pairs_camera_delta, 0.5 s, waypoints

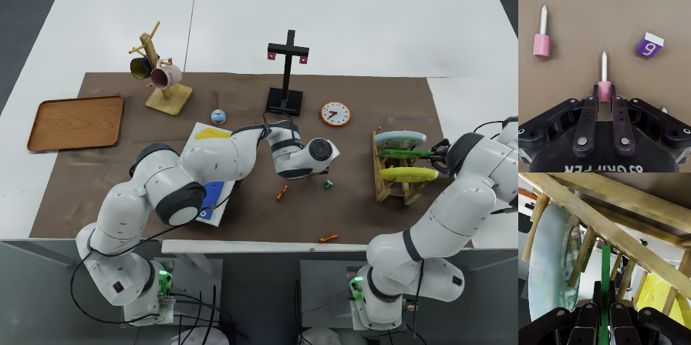R 603 -60 1187, -96 -2 30, -6 99 -11, 8. L 195 -3 1262, 5 18 98, 99 15 -8, 18. Camera 1145, 0 -44 -90

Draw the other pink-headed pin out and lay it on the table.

R: position x=+3 y=-5 z=+7 rotation rx=+0.8 ry=-0.7 rz=+2.0 grip=-8 | L: position x=+0 y=+0 z=+0 rotation rx=+0.0 ry=+0.0 rz=+0.1 grip=-17
